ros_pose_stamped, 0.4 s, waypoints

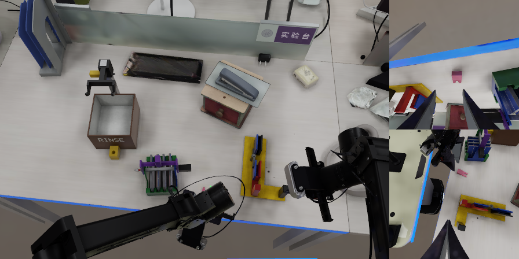R 215 -231 174, -4 63 -78, 100 6 0, 0. L 215 -25 60, 33 -17 -93, 33 94 -5, 43. Camera 1 0 953, 44 0 -90, -1 -100 -1
right_pose: {position: {x: 0.2152, y: -0.2306, z: 0.1736}, orientation: {x: -0.647, y: -0.686, z: -0.227, w: 0.243}}
right_gripper: {position: 0.0000}
left_pose: {position: {x: 0.2147, y: -0.0254, z: 0.0598}, orientation: {x: 0.162, y: 0.969, z: -0.057, w: 0.180}}
left_gripper: {position: 0.0428}

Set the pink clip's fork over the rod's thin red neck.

right_pose: {position: {x: 0.2153, y: -0.2306, z: 0.1738}, orientation: {x: -0.647, y: -0.686, z: -0.227, w: 0.243}}
left_pose: {position: {x: 0.2262, y: -0.0152, z: 0.0505}, orientation: {x: 0.151, y: 0.969, z: -0.029, w: 0.195}}
left_gripper: {position: 0.0429}
